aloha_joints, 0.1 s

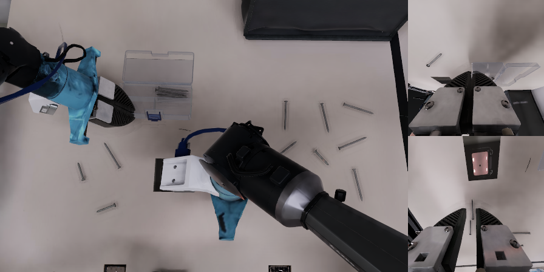R joints 46 99 -63 0 60 -37, 208 -62 32, -2 -1 -100, 100 -9 -2, 20. L joints -6 112 -73 -38 60 -72, 349 122 27, -3 -52 -85, 100 -4 -1, 2. Camera 119 -29 692, 27 1 -96, 0 -100 -1
[-0.098, 1.963, -1.266, -0.657, 1.043, -1.251, 0.02, 0.804, 1.732, -1.104, 0.001, 1.040, -0.654, 0.21]

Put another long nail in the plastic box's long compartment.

[-0.098, 1.963, -1.266, -0.657, 1.043, -1.251, 0.00, 0.804, 1.725, -1.103, -0.007, 1.051, -0.647, 0.22]
